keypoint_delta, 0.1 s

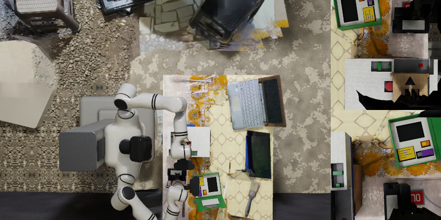R 45 1906 -421, 0 100 -1, -3 -1 -100, 22. L 64 1876 -221, 0 100 0, -100 0 1, 6. Camera 1998, -1 100 -3, 100 1 0

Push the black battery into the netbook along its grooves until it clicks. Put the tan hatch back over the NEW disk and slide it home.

R500497494499500485500500514 L493500496505500500494500500
